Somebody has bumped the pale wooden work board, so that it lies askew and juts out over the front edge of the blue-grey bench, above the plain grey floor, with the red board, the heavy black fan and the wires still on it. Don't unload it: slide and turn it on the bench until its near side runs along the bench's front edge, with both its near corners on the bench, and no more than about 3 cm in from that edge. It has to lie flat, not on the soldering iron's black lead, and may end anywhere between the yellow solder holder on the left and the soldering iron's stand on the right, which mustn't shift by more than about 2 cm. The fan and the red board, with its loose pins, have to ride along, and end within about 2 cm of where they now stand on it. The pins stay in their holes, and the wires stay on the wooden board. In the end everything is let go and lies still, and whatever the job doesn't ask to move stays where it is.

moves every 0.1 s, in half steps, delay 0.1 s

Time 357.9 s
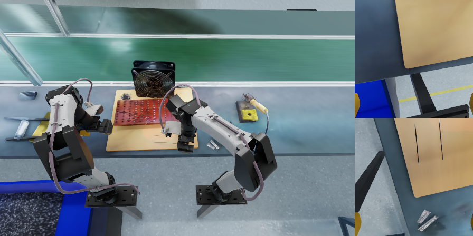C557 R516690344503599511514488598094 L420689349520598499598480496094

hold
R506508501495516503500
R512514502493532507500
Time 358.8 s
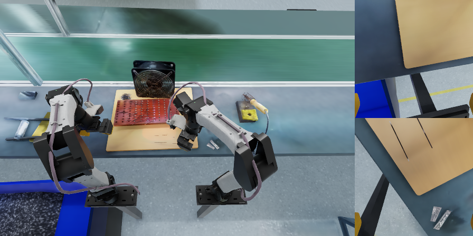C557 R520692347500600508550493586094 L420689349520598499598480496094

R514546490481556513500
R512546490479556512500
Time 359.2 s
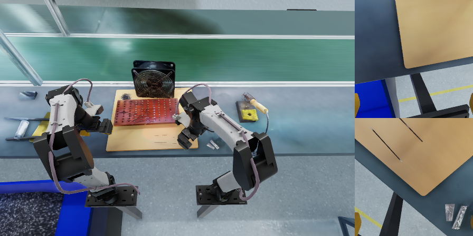C557 R522695348495600505572500569094 L420689349520598499598480496094

R510550490479558514500
R510550488477556514500
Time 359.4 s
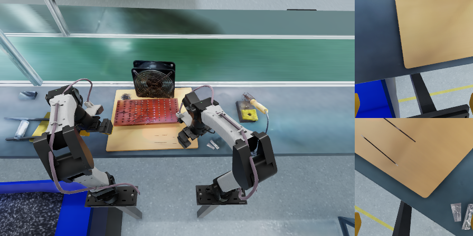C557 R523697348492600504581504558094 L420689349520598499598480496094

R508548487477556514500
R506548487479556514500
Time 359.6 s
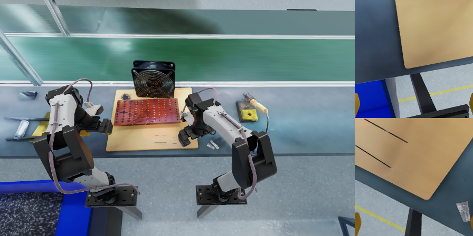C557 R524700349490599503588508546094 L420689349520598499598480496094

R503550486479556514500
R501550482477558514500
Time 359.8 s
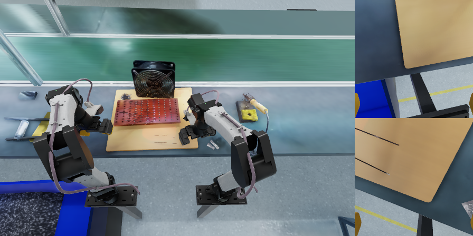C557 R524702349487599503593512534094 L420689349520598499598480496094

R496556487479550512500
R492556490480540511500
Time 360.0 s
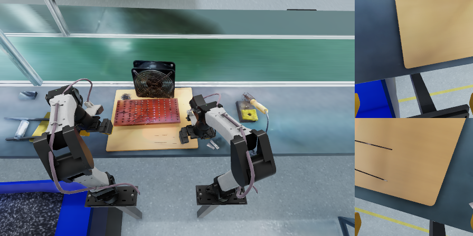C557 R524704349484599503597515521094 L420689349520598499598480496094

R491554492482530509500
R494550489482524507500
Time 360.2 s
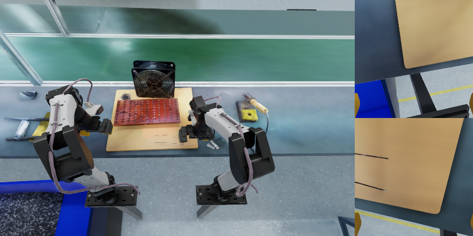C557 R523707350482598502598517513094 L420689349520598499598480496094

R499538486485516505500
R498534487485510503500
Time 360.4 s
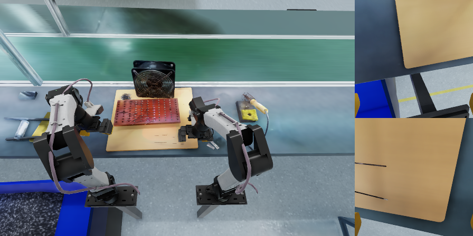C557 R522709351482598502598518509094 L420689349520598499598480496094

R497530493489506502500
R494530499489504502500
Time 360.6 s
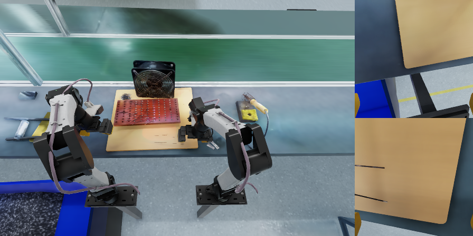C557 R522710351482598501598518507094 L420689349520598499598480496094

R494526501491504502500
R491524504491502502500
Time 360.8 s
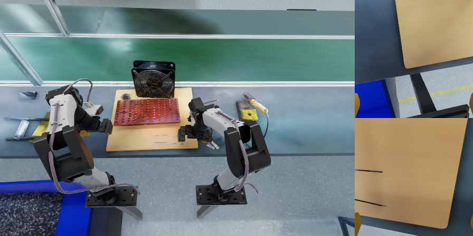C557 R522711351482598500598518506094 L420689349520598499598480496094

R491518506493502503500
R493514505495502503500
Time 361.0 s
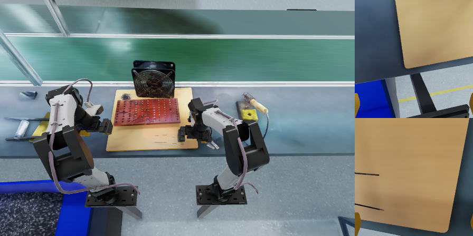C557 R522713351482598498598518505094 L420689349520598499598480496094

R493510505
R493508503
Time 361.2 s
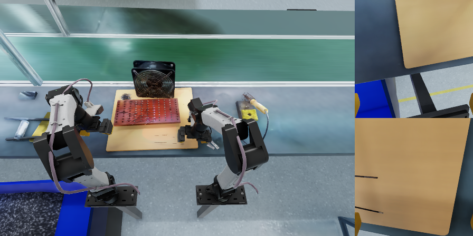C557 R522713352482598499598518505094 L420689349520598499598480496094

R495508503
R495508503
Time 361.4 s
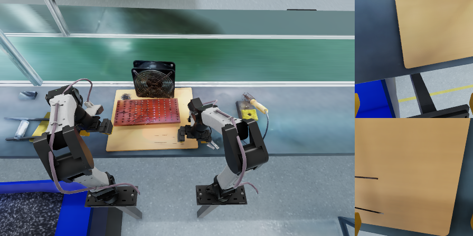C557 R522713352482598499598518505094 L420689349520598499598480496094

R496508501
R496504501
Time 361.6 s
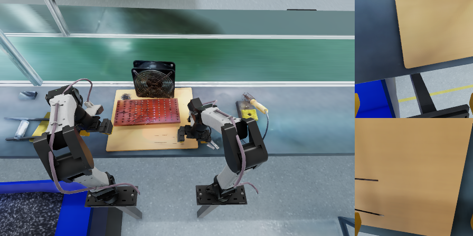C557 R521714352482598498598518504094 L420689349520598499598480496094

hold
hold
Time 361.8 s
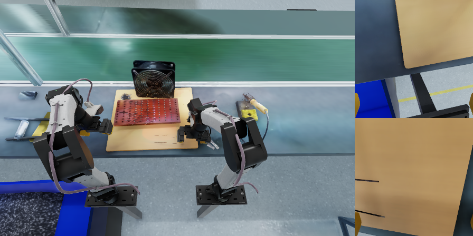C557 R521714352481598497598519504094 L420689349520598499598480496094

hold
hold
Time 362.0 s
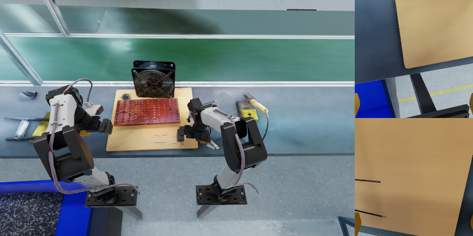C557 R521714352481598497598519504094 L420689349520598499598480496094

hold
R479500494497498504500
R455498488494498509500
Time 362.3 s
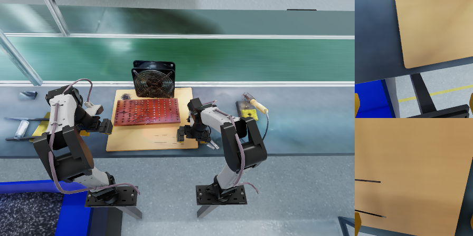C557 R520714352480598497598520504094 L420689349520598499598480496094

R441490477490498519500
R435480468485500528500
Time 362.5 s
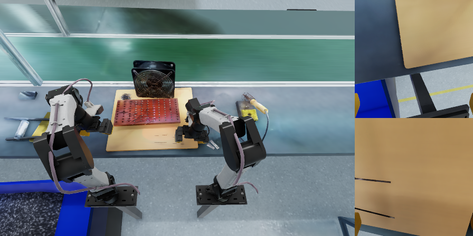C557 R518714351480598496598520505094 L420689349520598499598480496094

R425470464483498538500
R410460457479496547500
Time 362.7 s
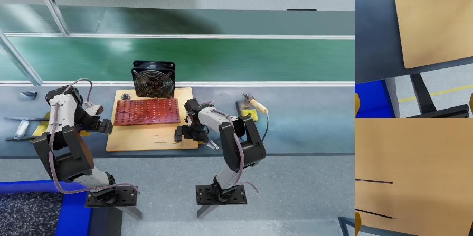C557 R518714352480598497598520504094 L420689349520598499598480496094

R405454454478496551500
R399450451478496553500
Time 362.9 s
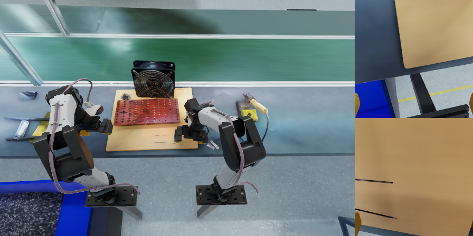C557 R518714351480598496598521503094 L420689349520598499598480496094

R400450455480494553500
R402452456480494551500
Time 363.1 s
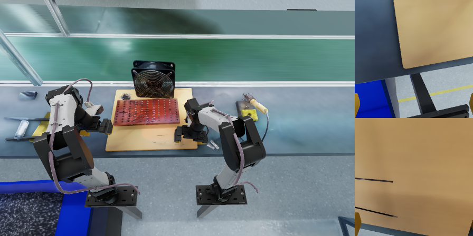C557 R517713350479598494598521502094 L420689349520598499598480496094

R404452458483494550500
R404452458483494550500
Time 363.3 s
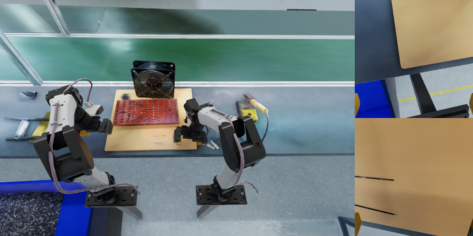C557 R517713350478597494598522501094 L420689349520598499598480496094

R400452455483494550500
R400452455485494550500
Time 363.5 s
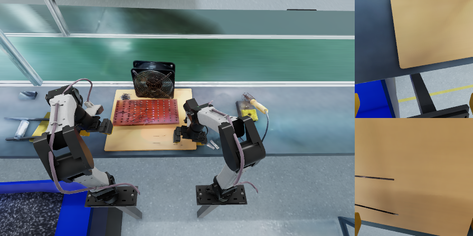C557 R516713349478597493597522501094 L420689349520598499598480496094

R402454456485494548500
R404454456485494548500
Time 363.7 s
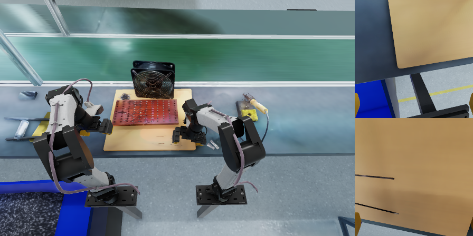C557 R515713349478597493597522500094 L420689349520598499598480496094

R408456459487494548500
R414456462487494546500
